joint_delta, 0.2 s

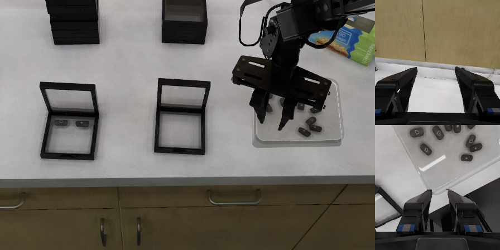R joints 4 39 14 -9 43 46, 396 -293 59, -8 -12 -99, -60 -79 14, 28. L joints 5 -57 66 1 -16 0, 292 313 487, 99 7 10, 7 -100 -2, 65. Camera 1 0 701, 53 -19 -83, -21 -97 9

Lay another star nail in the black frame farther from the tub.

R402493505542486444499
